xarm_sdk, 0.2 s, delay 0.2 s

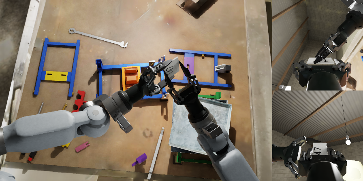R 487 -29 417, 61 56 56, 61 -78 11, 53. L 493 -32 401, 61 -79 11, -9 -20 -98, 101. Camera 156 56 1149, 32 3 -95, 8 -100 0
right.set_servo_cartesian([487.2, -28.8, 416.6, 10.7, -55.3, -150.8])
right.set_gripper_position(444)
left.set_servo_cartesian([493.1, -32.3, 401.4, -83.7, -10.9, -143.3])
left.set_gripper_position(840)

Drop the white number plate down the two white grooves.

right.set_servo_cartesian([487.3, -28.9, 416.6, 10.7, -55.3, -150.8])
right.set_gripper_position(99)
left.set_servo_cartesian([495.3, -31.0, 401.4, -83.7, -10.9, -143.3])
left.set_gripper_position(503)
